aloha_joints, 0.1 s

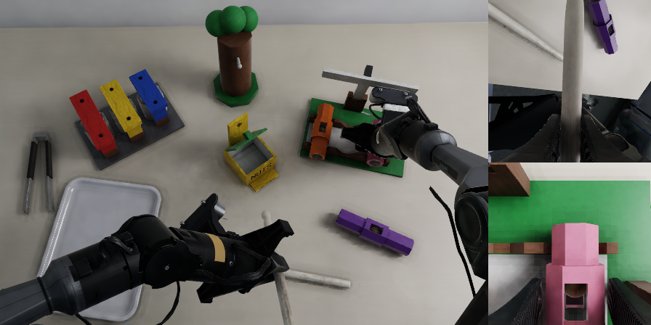R joints 11 114 -61 -22 23 41, 415 -273 34, 39 -9 -92, -23 -97 0, 47. L joints -60 79 -54 -31 35 -67, 128 -41 206, 6 -64 -76, 43 -67 60, 14. Camera -2 1 856, 41 0 -91, 0 -100 0
[-1.043, 1.382, -0.937, -0.537, 0.613, -1.169, 0.14, 0.187, 1.984, -1.070, -0.392, 0.407, 0.715, 0.50]

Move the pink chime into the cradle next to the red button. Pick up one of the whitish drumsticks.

[-1.043, 1.382, -0.937, -0.537, 0.613, -1.169, 0.00, 0.190, 1.972, -1.063, -0.392, 0.410, 0.713, 0.56]
